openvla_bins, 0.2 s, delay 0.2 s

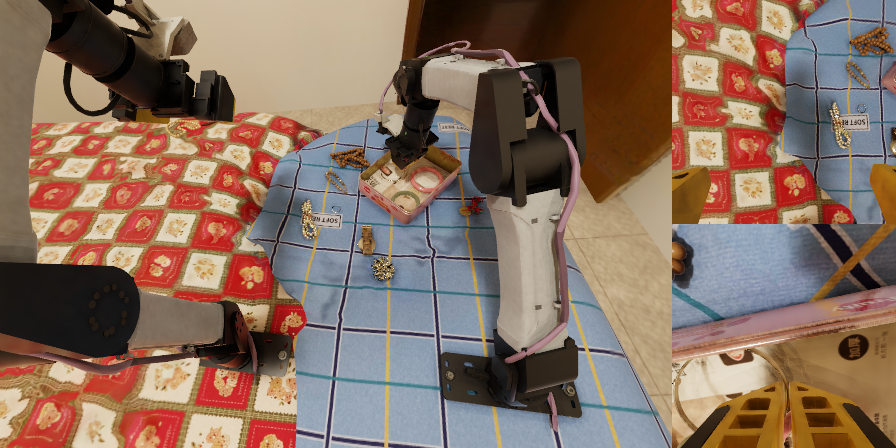R 167 -146 701, 1 46 89, 83 -50 25, 3. L -213 -161 424, 14 8 99, 99 4 -15, 94. Camera 562, -8 -53 -84

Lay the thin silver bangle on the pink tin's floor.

128 129 129 128 128 128 0 128 128 128 128 128 128 255
